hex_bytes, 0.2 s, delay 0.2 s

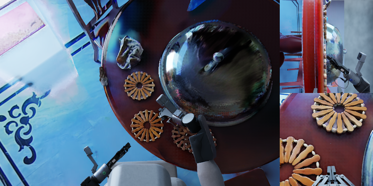R 101 1251 362, -46 77 44, 69 0 73, 0. L -73 1265 174, 69 0 72, 0 -100 0, 47. Camera 1272, -1 94 35, 100 1 0

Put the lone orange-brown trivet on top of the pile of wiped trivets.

7FA763803800800800FFF8057FF83B80580780573D
